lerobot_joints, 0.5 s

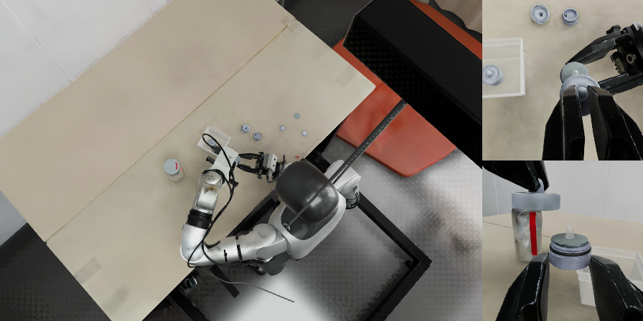R joints 7 -8 26 -7 3 -23 12, 261 4 90, 79 59 19, 60 -80 0, 26. L joints -75 73 -50 -26 -79 55 -24, 258 35 143, 19 -68 -71, -96 -29 2, 8. Camera -24 255 1392, 21 -19 -96, -67 -74 0
{"right_j1.pos": 7.0, "right_j2.pos": -8.1, "right_j3.pos": 26.4, "right_j4.pos": -6.7, "right_j5.pos": 2.6, "right_j6.pos": -23.0, "right_j7.pos": 11.7, "right_grip.pos": 30, "left_j1.pos": -75.5, "left_j2.pos": 72.7, "left_j3.pos": -50.0, "left_j4.pos": -26.3, "left_j5.pos": -78.9, "left_j6.pos": 55.3, "left_j7.pos": -23.8, "left_grip.pos": 9}

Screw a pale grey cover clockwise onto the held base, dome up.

{"right_j1.pos": 7.0, "right_j2.pos": -8.1, "right_j3.pos": 26.5, "right_j4.pos": -6.9, "right_j5.pos": 2.5, "right_j6.pos": -23.0, "right_j7.pos": 11.7, "right_grip.pos": 0, "left_j1.pos": -76.6, "left_j2.pos": 68.1, "left_j3.pos": -50.8, "left_j4.pos": -24.7, "left_j5.pos": -79.3, "left_j6.pos": 56.8, "left_j7.pos": -20.1, "left_grip.pos": 0}
